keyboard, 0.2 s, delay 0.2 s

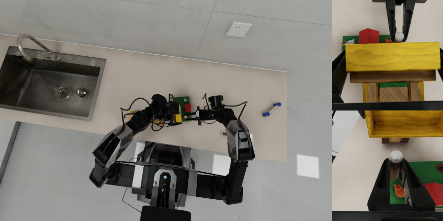R 116 837 119, -94 35 -4, -5 -1 100, 13. L 61 786 129, 81 59 7, 9 0 -100, 95. Camera 950, -1 98 19, 100 1 0

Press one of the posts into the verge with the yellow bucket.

R> a1 f1 x13 L> x41
